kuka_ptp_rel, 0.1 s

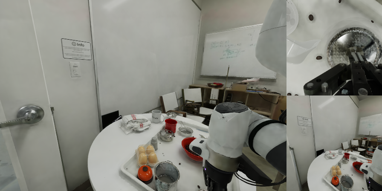R joints 25 46 1 -130 -15 176 4, 417 235 37, 0 0 -100, -61 79 0, 2. Camera 411 615 480, 62 -74 -25, -76 -64 2

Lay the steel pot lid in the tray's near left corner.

PTP_REL {A1 -0.09, A2 -0.01, A3 0.03, A4 -0.05, A5 -0.05, A6 0.02, A7 -0.07}
GRIP(23.6)
